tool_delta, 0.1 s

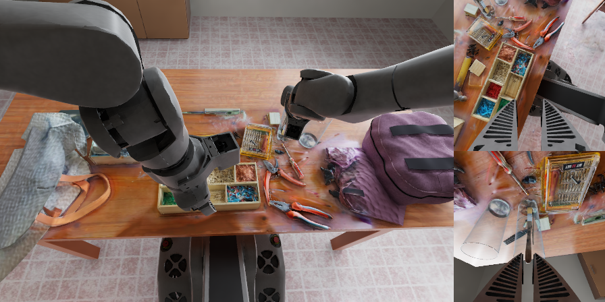R 237 577 528, 20 75 63, -95 0 30, 18. L -29 525 191, 16 98 8, 41 1 -91, 49. Camera 742, 3 85 52, 100 -3 0

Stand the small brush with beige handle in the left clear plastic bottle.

R492500484500500500499 L500500500500500500501
